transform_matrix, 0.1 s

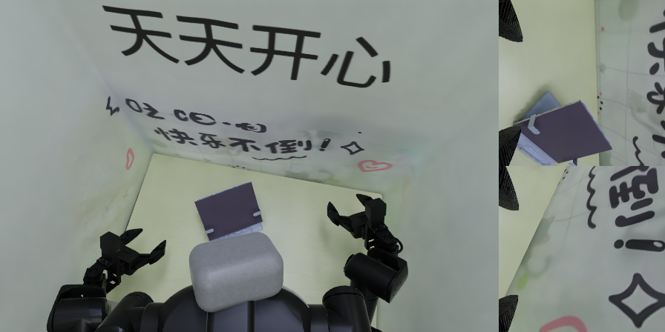R 384 -328 248, 78 24 -57, 29 -96 -1, 92. L 264 296 210, 68 -40 -61, -41 -90 14, 92. Camera 50 -43 1286, 40 2 -92, 1 -100 -2
right matrix: 0.549 0.287 0.785 0.384 0.153 -0.958 0.244 -0.328 0.821 -0.014 -0.570 0.248; gripper: 0.092
left matrix: 0.608 -0.405 0.683 0.264 -0.156 -0.904 -0.398 0.296 0.779 0.135 -0.612 0.210; gripper: 0.092

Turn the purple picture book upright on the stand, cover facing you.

left matrix: 0.631 -0.433 0.644 0.260 -0.157 -0.884 -0.441 0.289 0.760 0.177 -0.626 0.197
